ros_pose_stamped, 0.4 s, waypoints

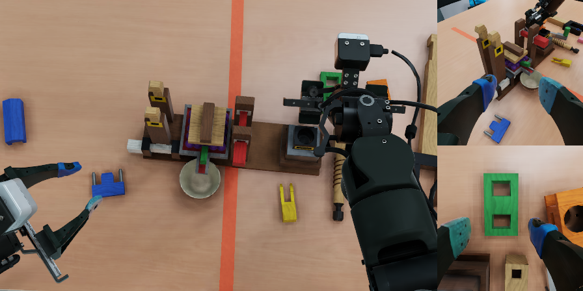R 387 -162 43, 50 -2 -87, -4 -100 0, 51. L 206 171 193, 59 -77 -25, -80 -59 -6, 40. Camera 44 4 914, 29 1 -96, 3 -100 0
right_pose: {position: {x: 0.3871, y: -0.1624, z: 0.0432}, orientation: {x: 0.966, y: -0.019, z: 0.257, w: 0.003}}
right_gripper: {position: 0.0509}
left_pose: {position: {x: 0.2060, y: 0.1708, z: 0.1925}, orientation: {x: 0.698, y: -0.373, z: 0.557, w: 0.253}}
left_gripper: {position: 0.0399}

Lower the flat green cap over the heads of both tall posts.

right_pose: {position: {x: 0.3886, y: -0.1620, z: 0.0408}, orientation: {x: 0.966, y: -0.021, z: 0.258, w: 0.002}}
right_gripper: {position: 0.0525}
left_pose: {position: {x: 0.2060, y: 0.1708, z: 0.1923}, orientation: {x: 0.698, y: -0.373, z: 0.557, w: 0.252}}
left_gripper: {position: 0.0400}
